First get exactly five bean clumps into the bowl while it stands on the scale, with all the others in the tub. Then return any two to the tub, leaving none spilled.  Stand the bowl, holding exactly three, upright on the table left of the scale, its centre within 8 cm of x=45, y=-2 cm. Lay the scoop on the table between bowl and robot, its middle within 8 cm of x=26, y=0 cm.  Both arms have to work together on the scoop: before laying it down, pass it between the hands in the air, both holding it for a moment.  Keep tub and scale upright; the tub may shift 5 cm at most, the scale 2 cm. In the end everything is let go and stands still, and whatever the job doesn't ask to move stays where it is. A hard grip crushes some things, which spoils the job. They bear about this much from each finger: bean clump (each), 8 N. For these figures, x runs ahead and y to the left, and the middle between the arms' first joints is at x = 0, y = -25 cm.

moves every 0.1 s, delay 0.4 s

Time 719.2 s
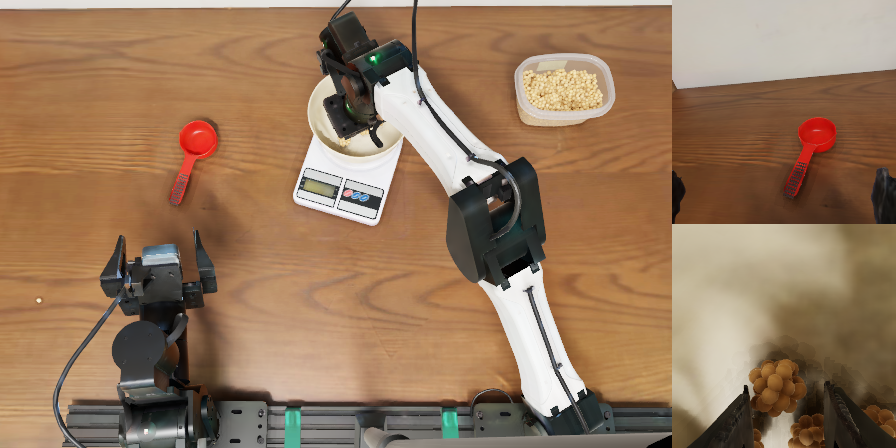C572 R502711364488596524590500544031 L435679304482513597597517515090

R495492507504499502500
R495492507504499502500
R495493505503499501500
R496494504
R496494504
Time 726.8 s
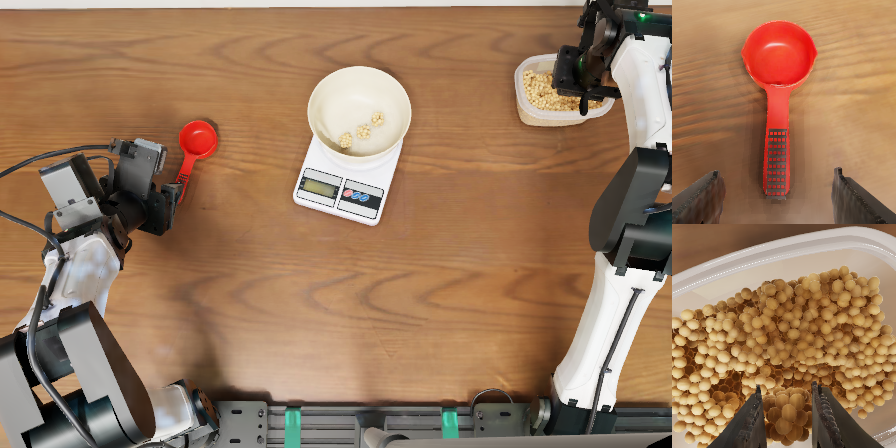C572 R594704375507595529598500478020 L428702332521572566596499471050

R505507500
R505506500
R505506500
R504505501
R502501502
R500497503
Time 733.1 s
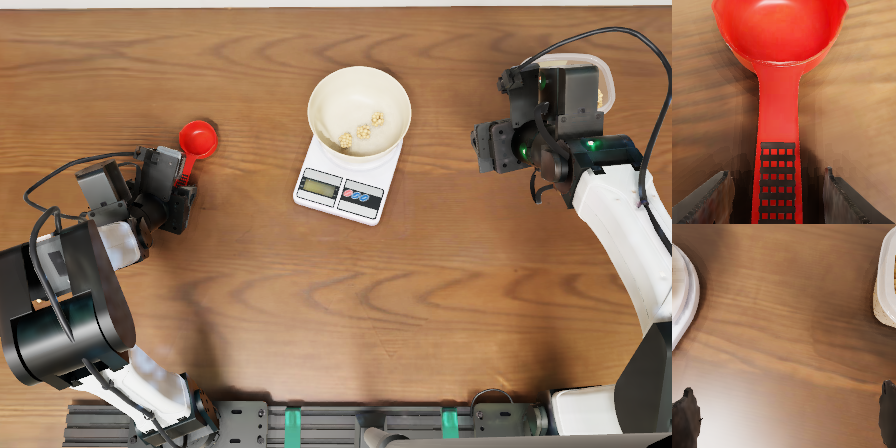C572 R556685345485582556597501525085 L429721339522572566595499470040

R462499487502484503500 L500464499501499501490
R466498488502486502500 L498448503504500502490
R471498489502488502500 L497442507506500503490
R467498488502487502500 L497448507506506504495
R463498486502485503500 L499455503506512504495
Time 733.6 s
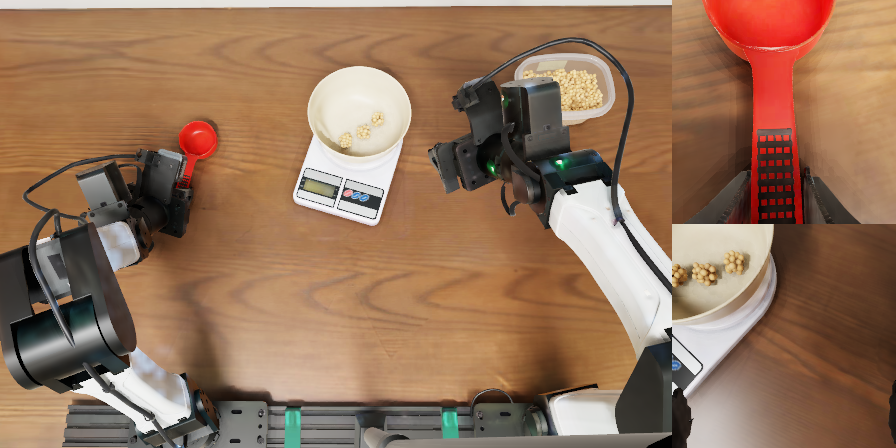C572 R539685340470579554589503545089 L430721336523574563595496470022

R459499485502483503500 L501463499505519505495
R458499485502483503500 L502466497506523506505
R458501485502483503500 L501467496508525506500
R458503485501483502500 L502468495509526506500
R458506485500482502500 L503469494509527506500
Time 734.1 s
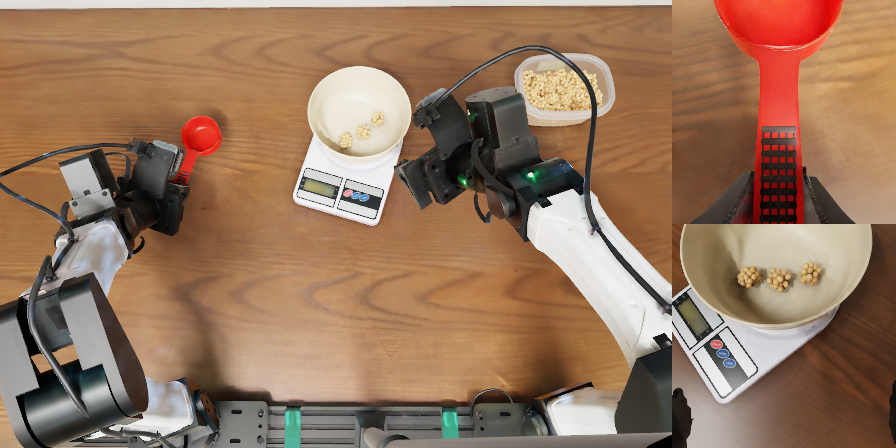C572 R525684335458576550579504561089 L433708332528576558593494464020

R458508486500482502500 L503470493510528507500
R457505488501482502500 L503472493510528506500
R455501489502482503500 L503475492509528506500
R454498490503483503500 L502477492509527506500
R453496491503483504500 L502480491508527505500
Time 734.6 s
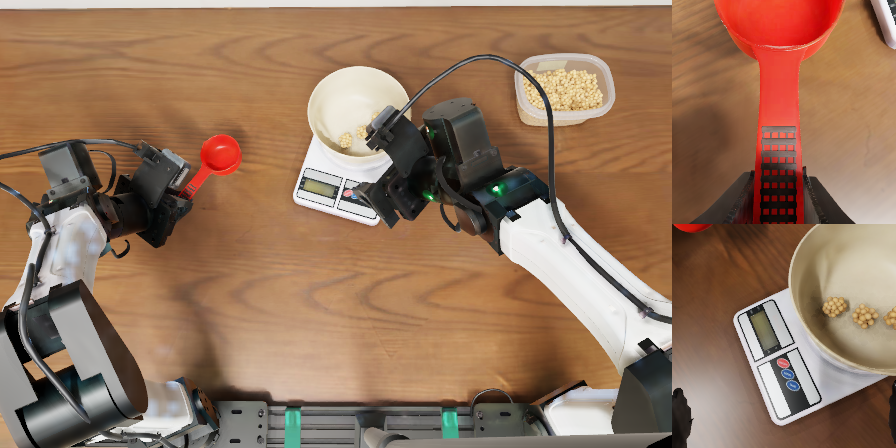C572 R509683328445572541563504578089 L437703324543579544578491438020

R454497491503483503500 L502483489506526505500
R458498493502484503500 L501485491507524505500
R467498495502487502500 L499487496507519504500
R472498497502489503500 L497490499506515504500
R474497498502491502500 L496492500505512504500
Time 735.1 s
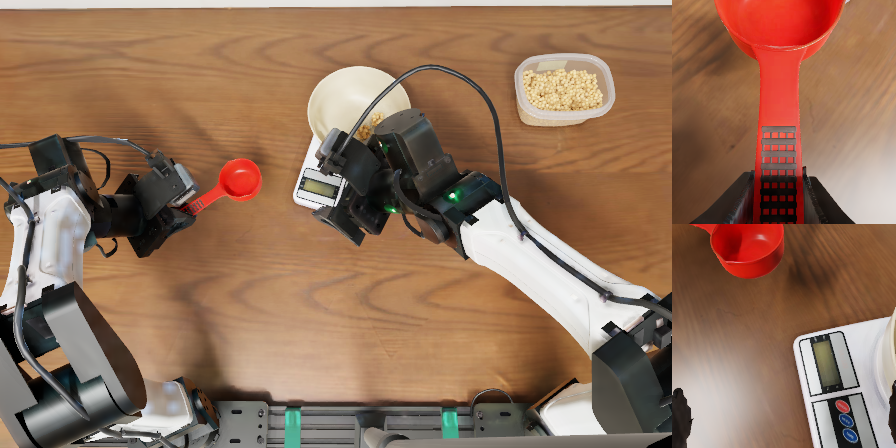C572 R492685322434570529543503590089 L441697316553580528554493416020

R475498498501492502500 L496492500503509504500
R478499498501493502500 L496492500503507503500
R482500499500494501500 L496493501502506503500
R483500501500494501500 L496494502502504502500
R483499501500495501500 L496494504502503502500
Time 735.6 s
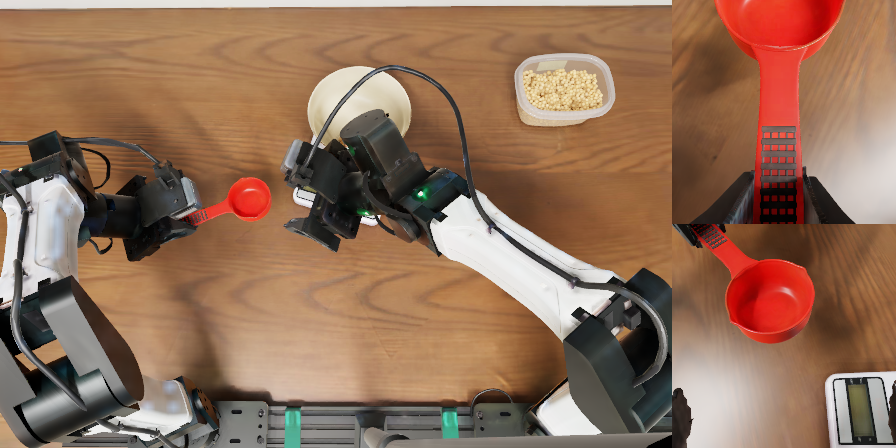C572 R481684319429567520529502596089 L442694312557580519536497407020

R484501499500495501500 L496494504502502502500
R485502499500495501500 L496494504502502502500
R487501500500496501500 L496494503
R489500502 L497496503
R491500503 L498498501
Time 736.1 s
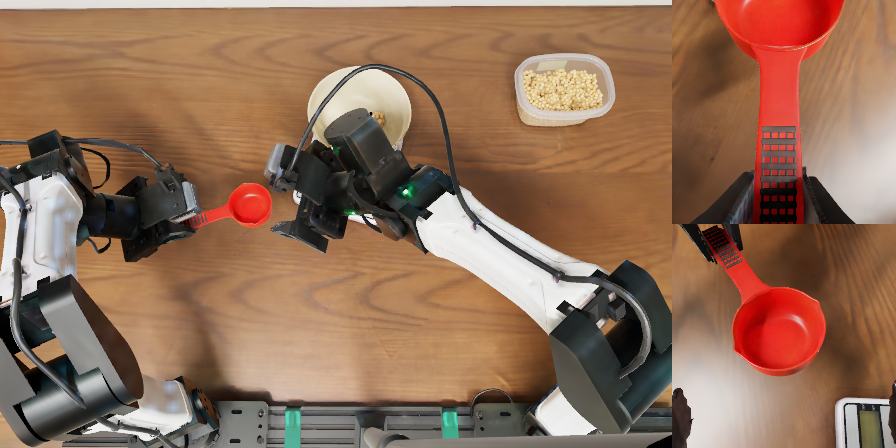C572 R477684317427566516522501598089 L442694311557581517531498405020

R491500504
R492500504
R492500504
R494500502
R496500501
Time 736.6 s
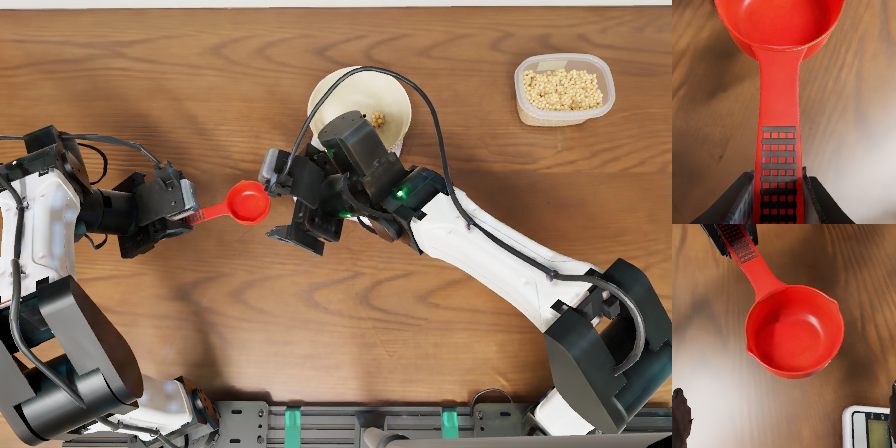C572 R475684316426566514519501598089 L441692312556581517529500404020

R498500500
hold
hold
hold
R494506502
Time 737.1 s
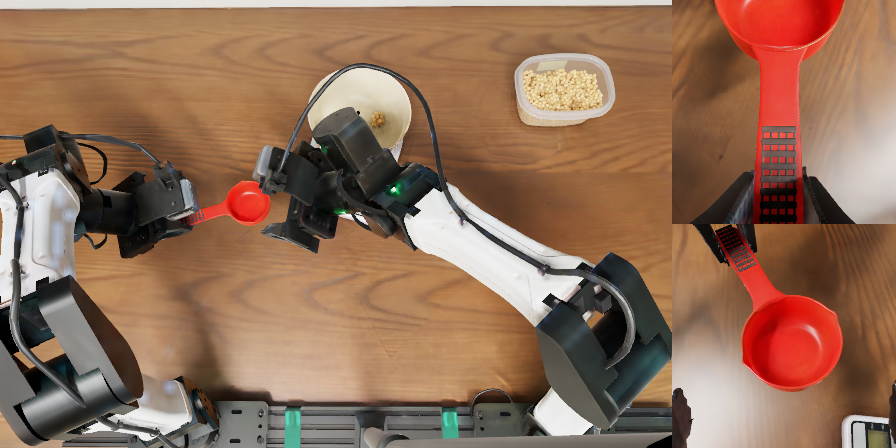C572 R473684317425565513518501598089 L441692312556581517529500404020

R487511504
R483516504
R484518504
R487515505
R491511506
R493508507499503499500
R495507507500503499500
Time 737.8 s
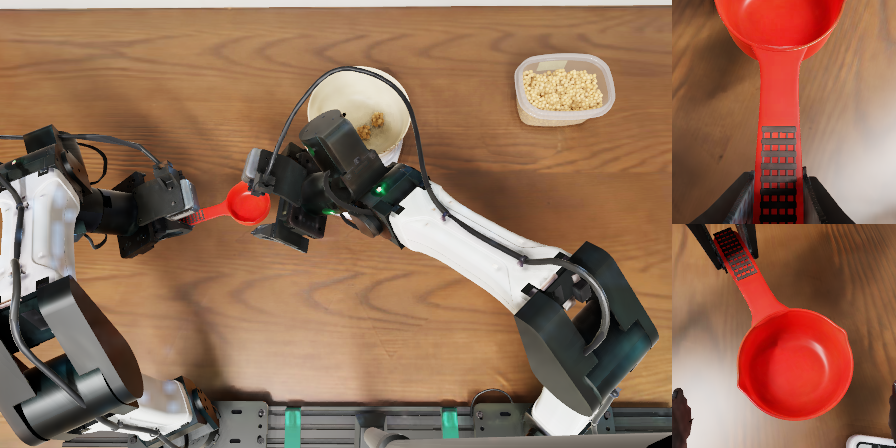C572 R468687317425565512516500599089 L441692312556581517529500404020

R495507506500503499500
R495507505500503498500
R495507505500503498500
R495507506500503499500
R498506505500503499500
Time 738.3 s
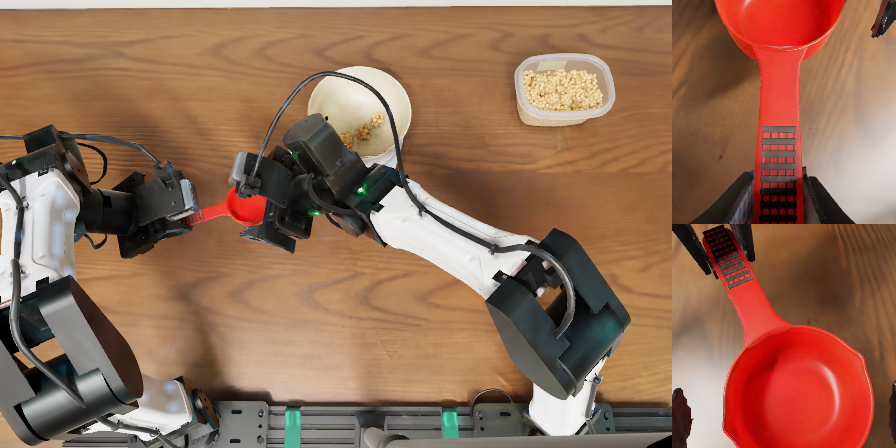C572 R464691318424565511515501599089 L441692312556581517529500404020

R500505505499503499500
R501502504500503499500
R501501504500503499500
R502502503500503499500
R502502504500503499500
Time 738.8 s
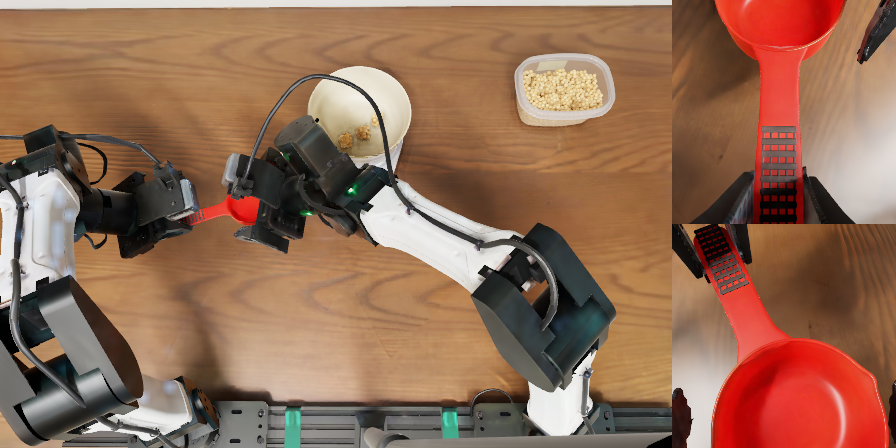C572 R461694319425565510514501599089 L441692312556581517529500404020

R502502503500503499500
R502501502
hold
hold
hold
hold
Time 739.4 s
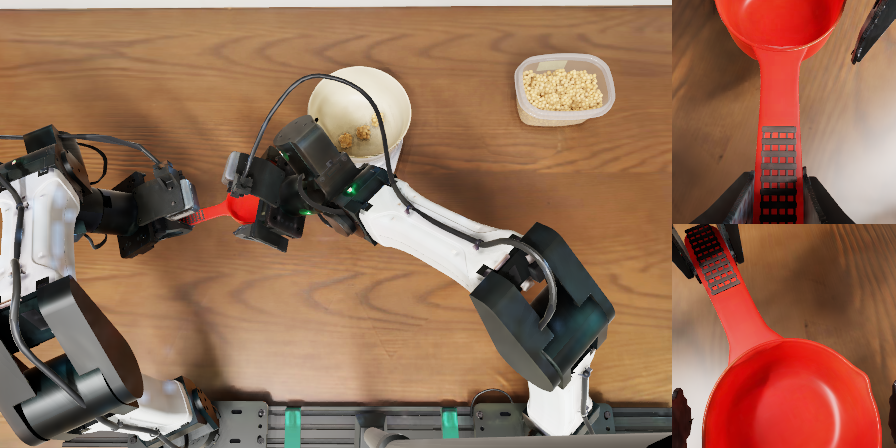C572 R461694320425565512516501599089 L441692312556581517529500404020

R500501499500500500495
R500501499500500500495
R501501499499500500492
R501501498499500499492
R501501499499500499492
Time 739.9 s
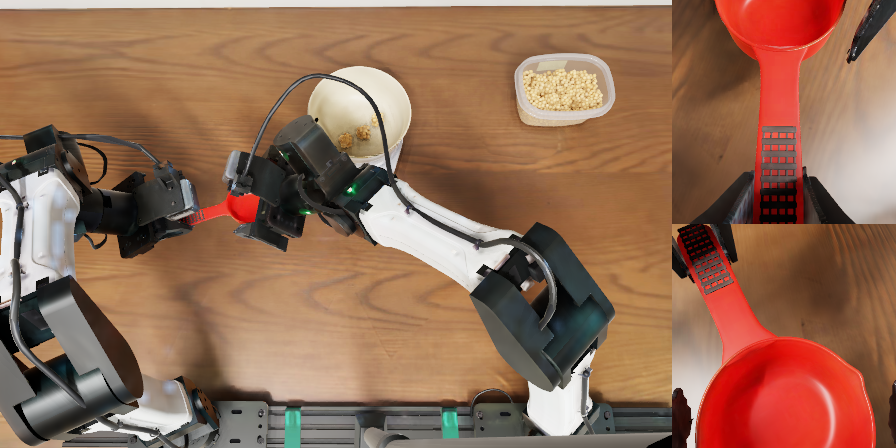C572 R461694320426565513517501598088 L441692312556581517529500404020

R501501499500500500492
R501501499500500500492
R501501499499500500492
R501501499499500500492
R501501499500500500492
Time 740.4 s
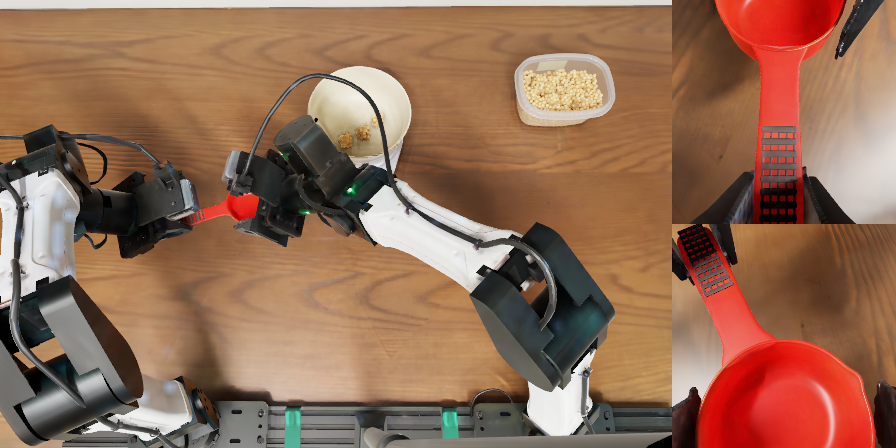C572 R461694320425565513518500598076 L441692312556581517529500404020

R502501500500500500492
R502501500500500499495
R502501500500500499495
R501501500500500500506
hold
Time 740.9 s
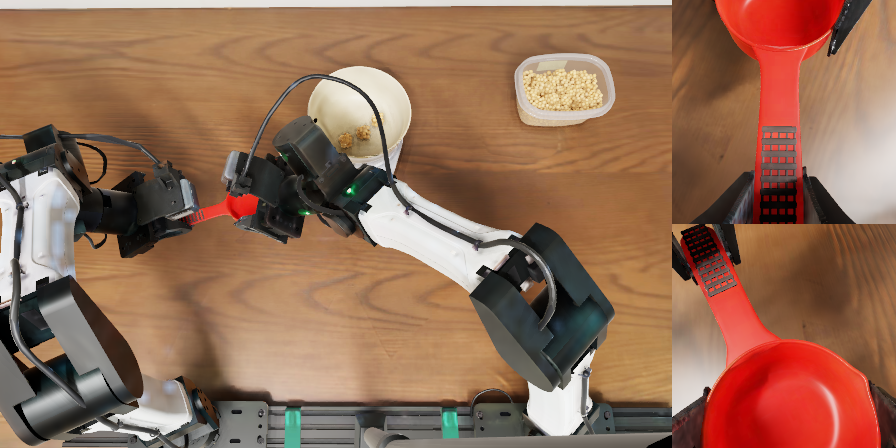C572 R461694320425565513517501598064 L441692312556581517529500404020

hold
hold
hold
hold
hold
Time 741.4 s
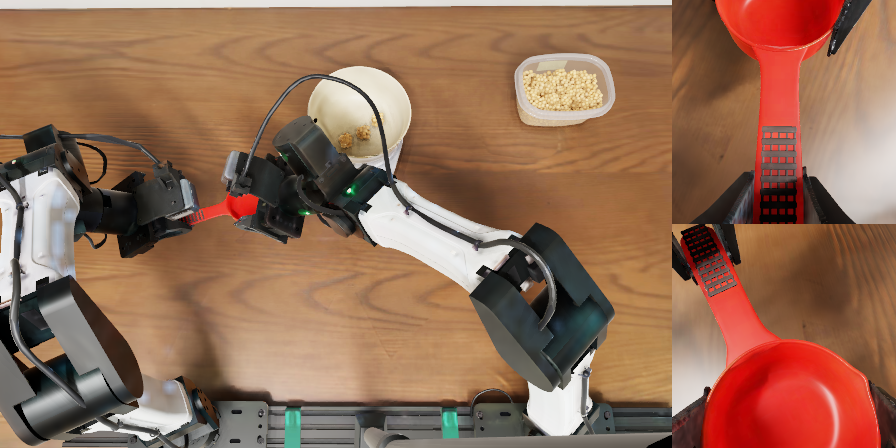C572 R461694320425565513517501598064 L441692312556581517529500404020

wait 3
L500500500500500500526
L500500500500500500526
R500498501 L500500500500500500514
R498495502
R498495502
R498495502
R498495502 L496490499
R498495502 L491480497
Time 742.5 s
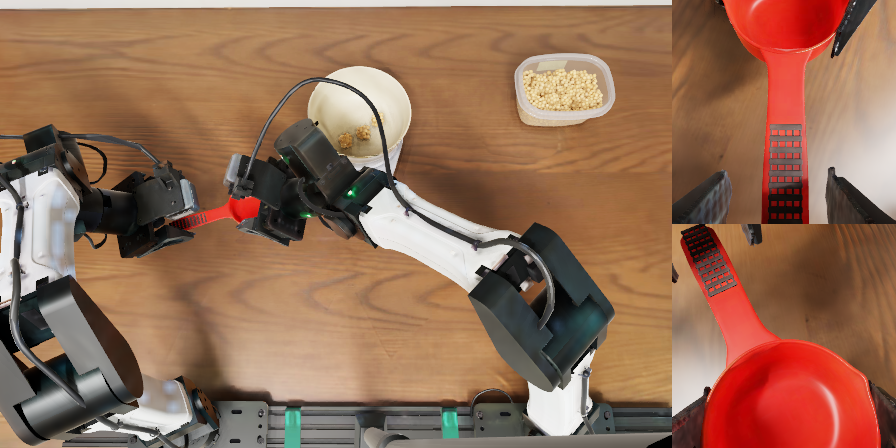C572 R462695319426566512517502598064 L441692312556581517529500404045

R498496502 L490470508500496501500
R498495501 L490465519500492503500
R498495502 L500474530497487503500
R498495502 L508486536493481502500
R498496502 L510497527491484501500
R497503497 L510499529490482501500
R495511493 L510498534490480502500
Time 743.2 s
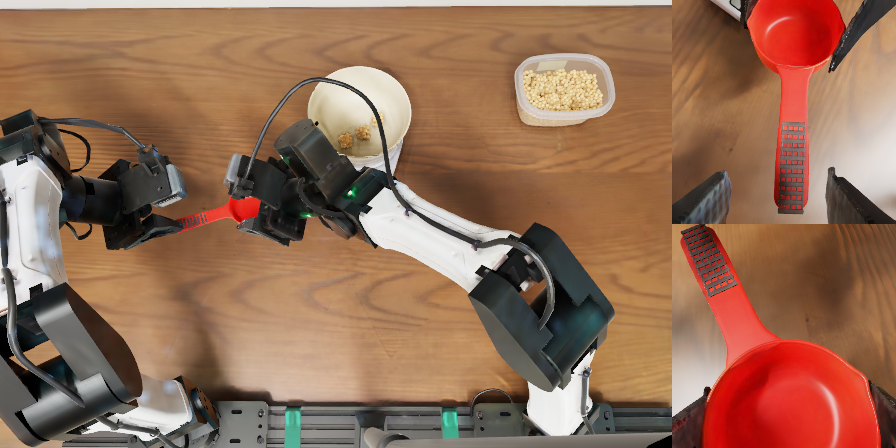C572 R462695319426566512517502598064 L439683314555581518533498406045

R496512493 L510498531492483502500
R494527483 L510498530491481502500
R493542476497500497500 L510498534491479503500
R495545475495501496500 L509498532493482503500
R496553476494501495500 L512500532492480503500
